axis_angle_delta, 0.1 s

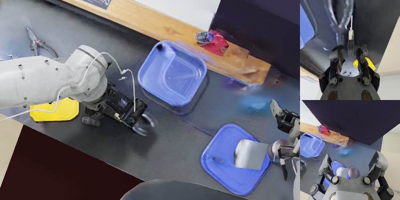R 461 -237 190, 82 13 -56, 16 -99 0, 120. L 365 216 40, -2 -11 -99, -95 32 -1, 37. Camera 177 38 1018, 23 7 -97, 27 -96 0

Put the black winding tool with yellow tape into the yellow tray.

left position: 0.0 0.0 -0.5; rotation: -0.02 0.49 -0.87 0.6; gripper: 3.7
